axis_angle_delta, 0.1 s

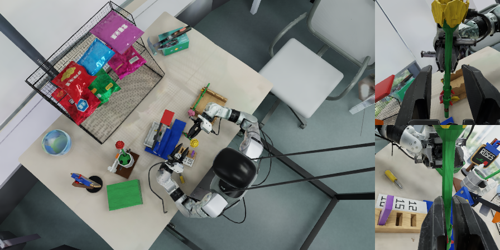R 256 -51 164, 7 97 -22, 85 6 52, 9. L 243 8 177, 0 -97 25, -85 -13 -51, 29. Camera 93 189 1331, 17 -23 -96, -80 -60 0

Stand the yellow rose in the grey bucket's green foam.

right position: -0.1 0.1 0.4; rotation: 0.75 -0.17 0.63 0.9; gripper: 0.0
left position: 0.0 0.0 0.0; gripper: 3.0
